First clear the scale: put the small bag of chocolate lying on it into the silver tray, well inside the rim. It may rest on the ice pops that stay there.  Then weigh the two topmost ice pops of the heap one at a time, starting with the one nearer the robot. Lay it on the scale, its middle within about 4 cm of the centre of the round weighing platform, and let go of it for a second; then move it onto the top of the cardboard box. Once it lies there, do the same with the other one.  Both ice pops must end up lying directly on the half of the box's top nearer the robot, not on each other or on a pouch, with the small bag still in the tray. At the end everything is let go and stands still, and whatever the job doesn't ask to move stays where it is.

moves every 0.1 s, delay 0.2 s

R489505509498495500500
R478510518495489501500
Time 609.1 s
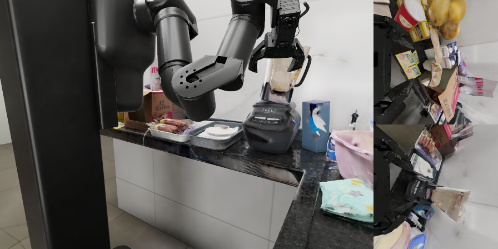C513 R571502441519560578597498477095e505512369 L372537583575557534543497410095e353519483

R463517529491481501494e511483485
R454522536489477501494e520477483
R450525538487475499491
R448525539487474499493
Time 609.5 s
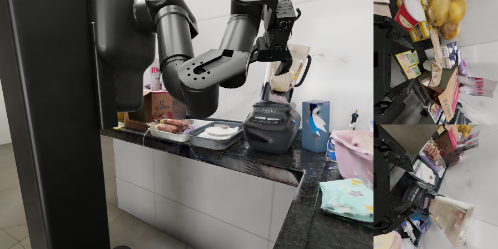C513 R561506450505565575600498495093e508509367 L372537583575557534543497410095e353519483

R450527542487472498492
R455528544488471496495
R465530546489470495493
R475531547490469495495
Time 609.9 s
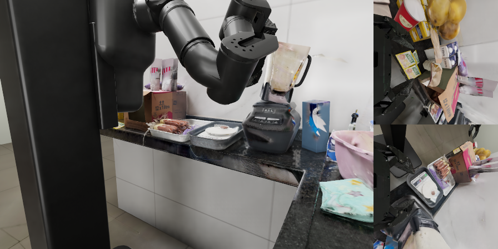C513 R542517467481578560595499531084e524500368 L372537583575557534543497410095e353519483

R489531547492470494494
R501518529496482495500e535472531
R505516527497485496500e525481532
R503514522497488496500
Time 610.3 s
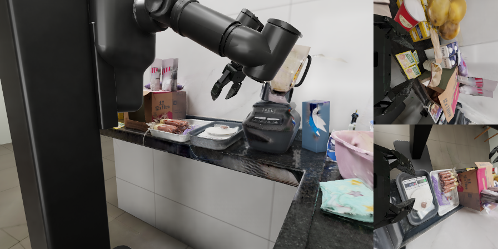C513 R533529485465585539575500566077e546489382 L372537583575557534543497410095e353519483

R507522533497481495500
R510528545497473494500
R509534551497472494495
R507530553499473494495
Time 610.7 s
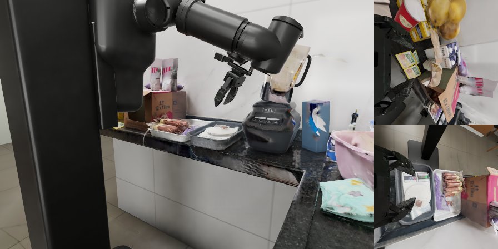C513 R536538495462589525556500583076e553487396 L372537583575557534543497410095e353519483

R505523541499480496494
R503516530499486497500
R502507516500493498500
R500501507e502495508
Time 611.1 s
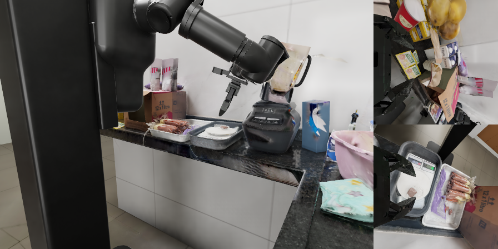C513 R539550511463592510525500597071e553492419 L372537583575557534543497410095e353519483

Re503495501
R502500499
hold
hold
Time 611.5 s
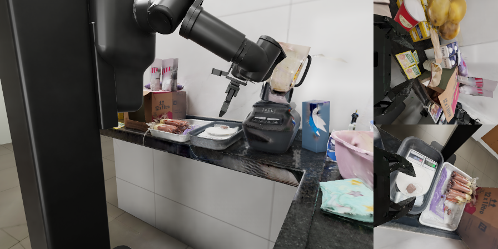C513 R539551515463593508521500598070e553491424 L372537583575557534543497410095e353519483

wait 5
R500511502
R500521505
R499528504499501500500
R498528504
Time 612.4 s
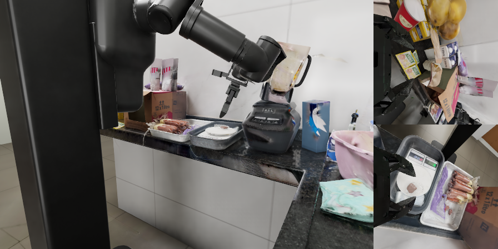C513 R540553515464593509522499598070e553492424 L372537583575557534543497410095e353519483

R498523502
R498518501
R499510500500500501460
R499504500500500501460
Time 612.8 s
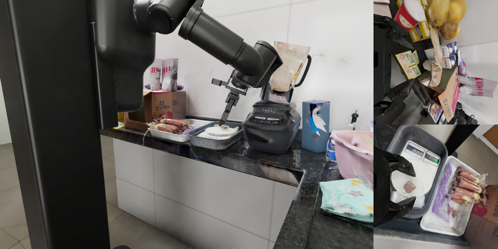C513 R540563516464593509523500597070e551495426 L372537583575557534543497410095e353519483

R499501500500500500460
R499501500500500500460
R499501500500500500460
R499501500500500500460
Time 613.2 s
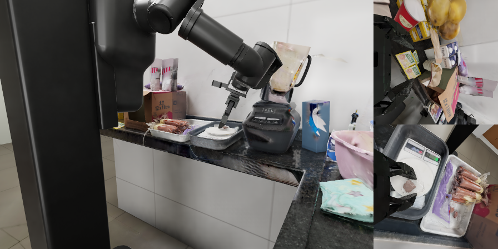C513 R540565516464593509523500597048e551495426 L372537583575557534543497410095e353519483

R498490500
R497479501
R494468508501507501490
R491463513502513502490e506490500
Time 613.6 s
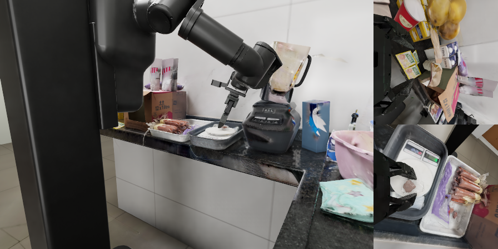C513 R539563516463593508523501597048e551495426 L372537583575557534543497410095e353519483

R489470511502511502490e505491500
R493479509501509501490
R496490505501505501490
R498495503
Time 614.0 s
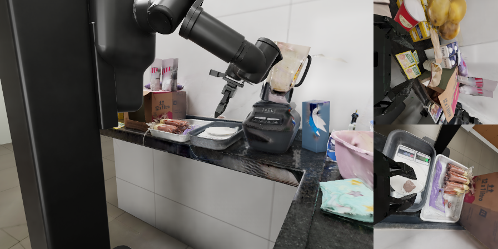C513 R536552520463592515537500593048e552492425 L372537583575557534543497410095e353519483

hold
hold
R501498501
R501498501
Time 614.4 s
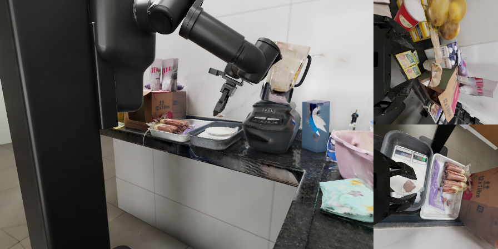C513 R535550521462591516540500592048e552493426 L372537583575557534543497410095e353519483

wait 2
R489498510500502500490
R477498519500503501490
R457497533501504502490
R449496541501506503490
R441494546502505503490
R442495546502506503490
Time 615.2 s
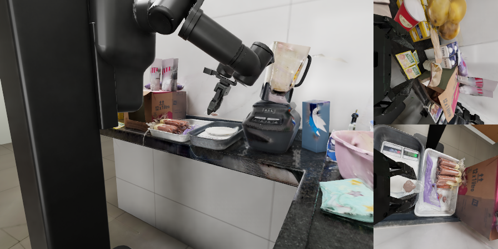C513 R526549530463591519546500589048e549495434 L372537583575557534543497410095e353519483

R444502543502505503490
R446510540502504503490
R456524531501503503490
R462533523500501503490
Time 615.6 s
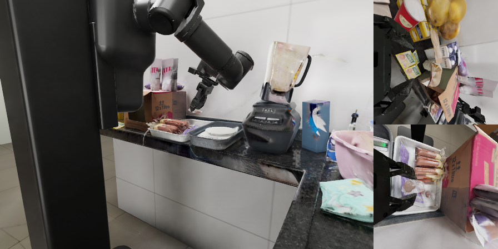C513 R506549548462589526554499584048e538498450 L372537583575557534543497410095e353519483

R473539515499500503490
R477538511
R487531504
R492524500
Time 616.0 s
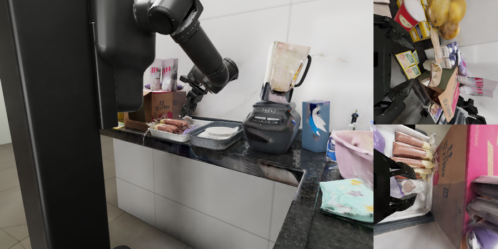C513 R494561559459587528555499583048e528503458 L372537583575557534543497410095e353519483

R498513499500500501514
R498506498500500501512
R499502499500500500511
R500501500500500500505
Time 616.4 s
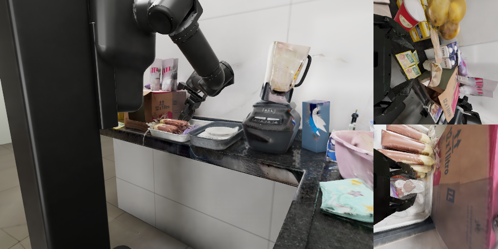C513 R491568559458587528555500583051e524505459 L372537583575557534543497410095e353519483

hold
hold
hold
hold
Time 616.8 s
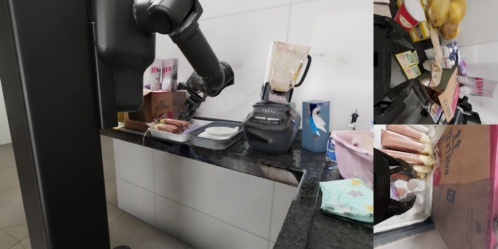C513 R491568559458586528555500583059e524505458 L372537583575557534543497410095e353519483

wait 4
R502487498501500501500
R505474496502500503500
R507458488503501505500
R508450480504501505500
R495464463504500504493
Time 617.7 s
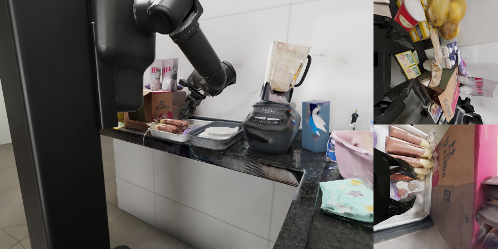C513 R492562558455585529555500583059e527505456 L372537583575557534543497410095e353519483

R485482449503500504493
R477498442501500504488
R477502444501500503491
R481504457500500502491
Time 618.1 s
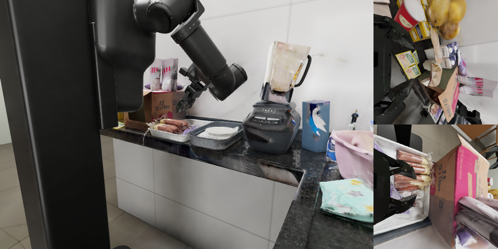C513 R488549543451580534556499583053e533509444 L372537583575557534543497410095e353519483

R487503468500500501494
R495501485
R499501494
hold
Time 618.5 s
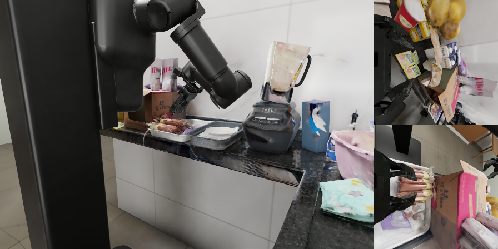C513 R481550529449579535556500583044e532514432 L372537583575557534543497410095e353519483

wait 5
R498508500
R496517501
R495523500
R494523500
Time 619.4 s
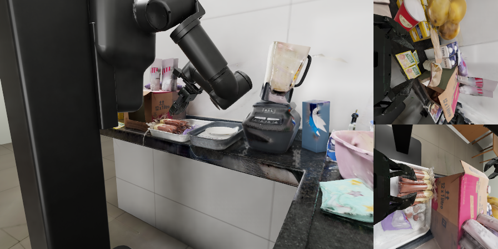C513 R481552528450579535556499583043e532514430 L372537583575557534543497410095e353519483

R496518499
R497513499
R497510498
R497510496
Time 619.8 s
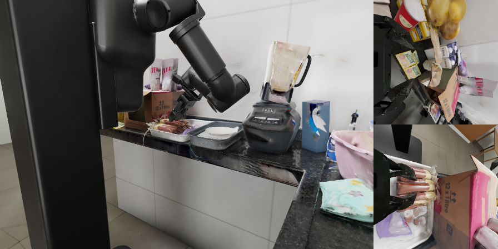C513 R480559528449579535556499583043e530516428 L372537583575557534543497410095e353519483

R497507495499500500460
R498505496499500500460
R498503497499500501463
R498503497499500501464
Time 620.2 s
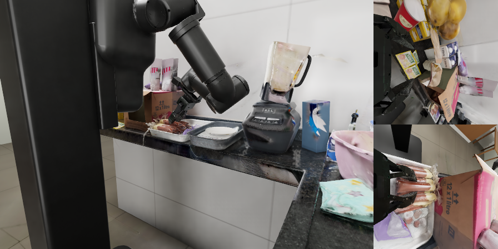C513 R479561528450579536556499583037e529517427 L372537583575557534543497410095e353519483

R498502498499500500464
R501493496
R505484494
R514475491500501500490
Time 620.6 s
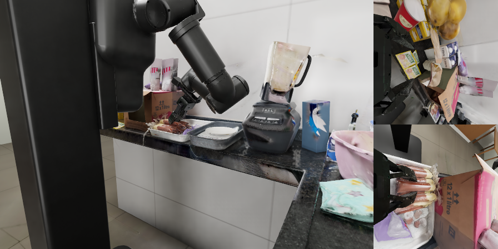C513 R479561528450579535557499582036e529517427 L372537583575557534543497410095e353519483

R522470491501504500490
R521475492501504500490
R515481494501503500490
R507490498
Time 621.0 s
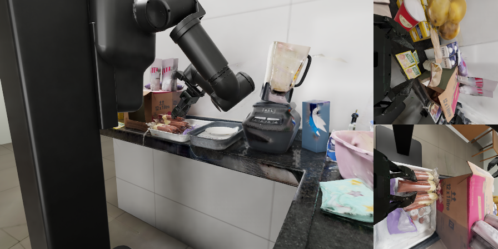C513 R484553523450579535559501581036e533515425 L372537583575557534543497410095e353519483

R502495501
R500498501
R500498501
R500498501
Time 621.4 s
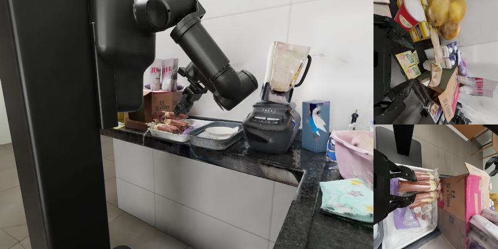C513 R487550522451579537561501580036e535514423 L372537583575557534543497410095e353519483

R501498501
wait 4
R512500498501506500490
R524500495501512500490
R542502488500520501490
R552502485501525502490
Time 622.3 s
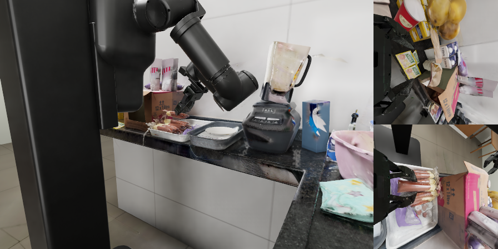C513 R490549522453578540565499576036e534514420 L372537583575557534543497410095e353519483

R558504482501528502490
R558505481500528502490
R558504482500528502490
R558503483501529501490
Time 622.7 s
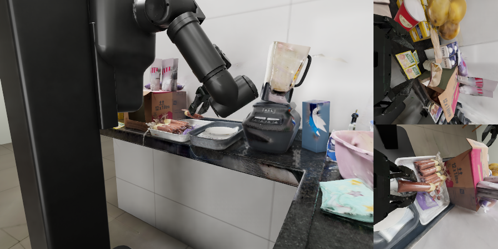C513 R511549516469577556587499550036e529518407 L372537583575557534543497410095e353519483

R550510483500525501490
R542517484499521501490
R530526487497514501490
R520531490496508501490
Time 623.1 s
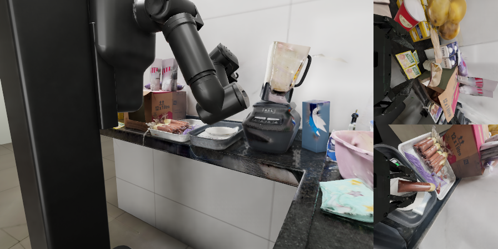C513 R534551509491576564599498515036e520521400 L372537583575557534543497410095e353519483

R509526494497504501490
R503519497e484506500
R499510499499501501526e488505502
R497506499499500501526
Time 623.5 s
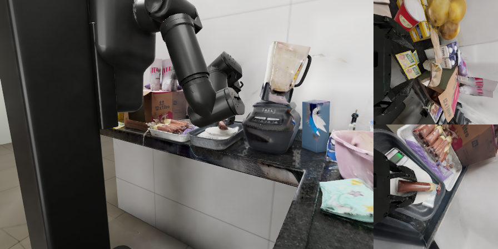C513 R541560505498578562600499505036e514523398 L372537583575557534543497410095e353519483

R498502500500500501524
R499502500500500500511
R499502499
R499502499
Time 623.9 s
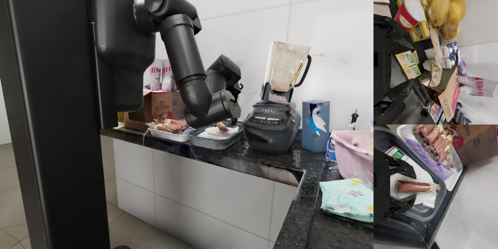C513 R541561506498578562600499504058e512524398 L372537583575557534543497410095e353519483

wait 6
Re513494496
Re526487491
R505497499e533482489
R507498499e534480489
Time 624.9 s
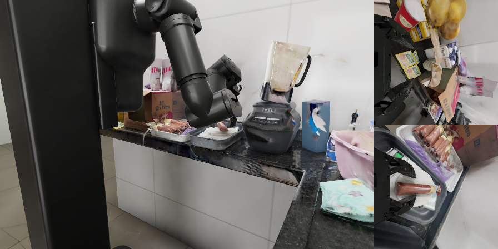C513 R539563506496578562600501504060e514523397 L372537583575557534543497410095e353519483

R508498497e535477488
R513499495498501497500e537473488
R514498495499502496500e538470488
R514498497499503496500e541465488
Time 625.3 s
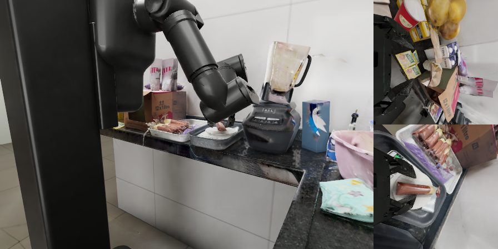C513 R537563506494578562600503506060e523517393 L372537583575557534543497410095e353519483

R506498497e545458487
R505498498e551450487
R506499496e552445488
R508500494499503500500e549443490
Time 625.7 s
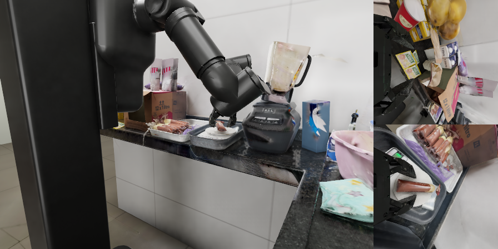C513 R539562507496578562600500506060e531511391 L372537583575557534543497410095e353519483

R510500492498504500500e545442493
R513501491497505500500e540445497
R515500491497505499500e533450500
R515500492497505499500e526456503
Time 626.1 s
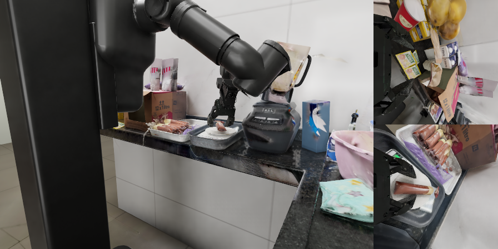C513 R537562508494577563600501508060e543498388 L372537583575557534543497410095e353519483

R514499493498505499500e518467502
R516498493498506499500
R516498493498507500500
R514499494498508501500
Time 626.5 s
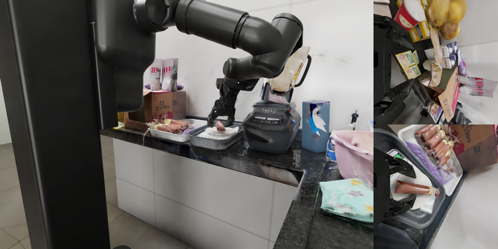C513 R537562507494578563599500511060e552485389 L372537583575557534543497410095e353519483

R508501494498506501500
R503500497499503501500
R502499498
hold
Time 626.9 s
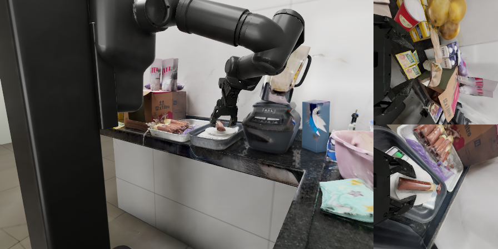C513 R540562506497579562600499505060e552483389 L372537583575557534543497410095e353519483

hold
hold
hold
R498500501500503500500
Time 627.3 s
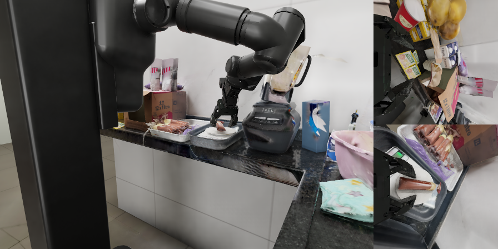C513 R541562505497579562600500505060e553483389 L372537583575557534543497410095e353519483

R496500503500507500500
R492500504500507501500
R491500504500506501500
R494500502500503500460
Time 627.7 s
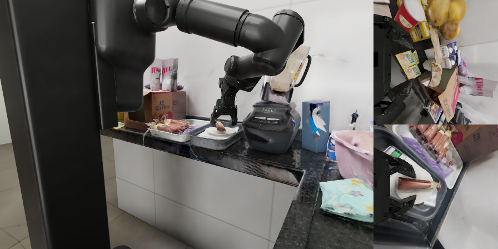C513 R541562506502579562600499498060e552484389 L372537583575557534543497410095e353519483

R495500501500500501460
R498500500500500500460
R499500500500500500463
R499500500500500500464
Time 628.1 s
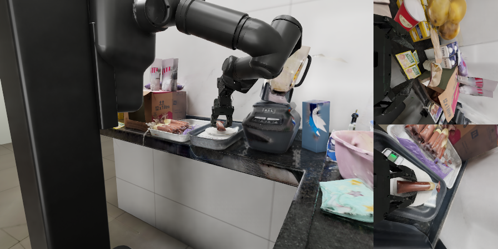C513 R540562507504579561600500494037e551486390 L372537583575557534543497410095e353519483

R498500500500500501464
R498490500
R497481501
R496469505501498499490
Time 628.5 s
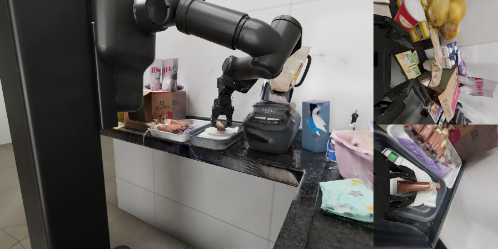C513 R539562506504579561600500493036e552486390 L372537583575557534543497410095e353519483

R493463508501496499490
R493468509501496499490
R495475509502497498490
R496487505
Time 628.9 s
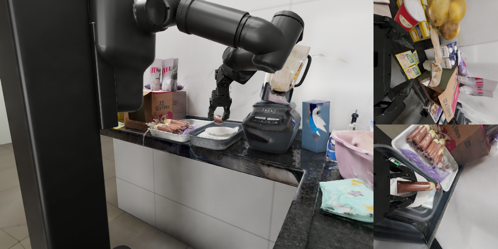C513 R536552507501580560600501497036e553484392 L372537583575557534543497410095e353519483

R498494503
R500498502
R500498501
R500498501
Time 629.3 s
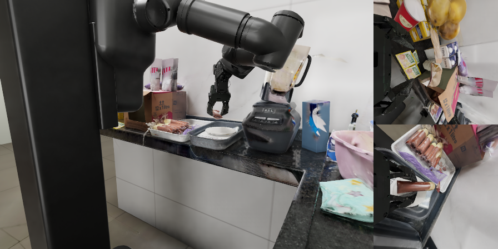C513 R534547509501579561600500499036e554483393 L372537583575557534543497410095e353519483

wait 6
R491491503500495500490
R481483505501490500490
R466470510502484501490
R458463512502480500490
R453456516503478500490
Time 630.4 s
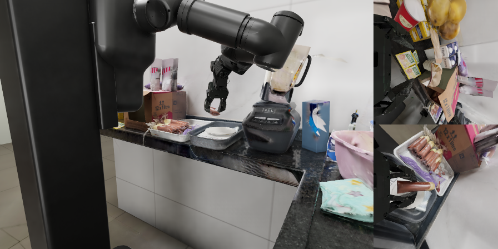C513 R529543510495579561600500508036e555483396 L372537583575557534543497410095e353519483

R452454516503478500490
R451453517503477501490
R451453517503477501490
R451457519503479500490e503478553
